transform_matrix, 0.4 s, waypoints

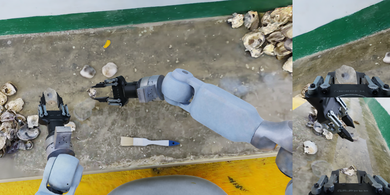R 456 194 70, 14 87 -47, 91 7 40, 35. L 458 330 88, 85 21 -48, 0 -91 -40, 41. Camera 167 53 1207, 22 -2 -98, -10 -100 0
right matrix: -0.379 0.914 0.144 0.456 0.488 0.065 0.870 0.194 0.786 0.401 -0.471 0.070; gripper: 0.035
left matrix: 0.521 0.004 0.853 0.458 -0.343 -0.915 0.213 0.330 0.781 -0.404 -0.475 0.088; gripper: 0.041

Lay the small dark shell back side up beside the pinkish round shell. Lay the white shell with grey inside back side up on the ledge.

right matrix: -0.874 0.395 0.283 0.483 0.421 0.325 0.847 0.161 0.242 0.859 -0.450 0.080; gripper: 0.000
left matrix: 0.272 -0.372 0.887 0.520 -0.931 -0.334 0.146 0.344 0.242 -0.866 -0.437 0.098; gripper: 0.000
